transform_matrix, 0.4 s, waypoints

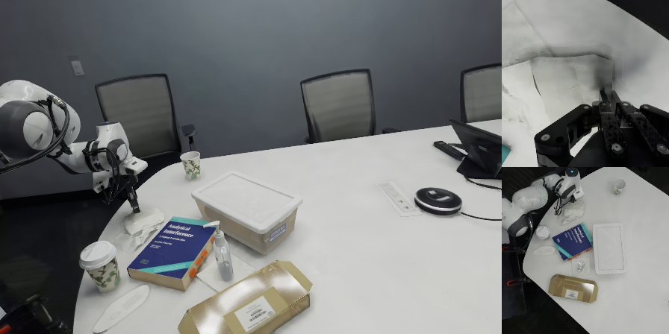R 638 393 27, -1 1 -100, 51 86 0, 9. Camera 124 -536 636, 72 52 -45, 54 -84 -10
matrix: -0.862 0.507 -0.008 0.638 0.507 0.862 0.009 0.393 0.011 0.004 -1.000 0.027; gripper: 0.009

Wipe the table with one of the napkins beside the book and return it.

matrix: -0.867 0.499 -0.006 0.618 0.499 0.867 0.004 0.344 0.007 0.001 -1.000 0.118; gripper: 0.000
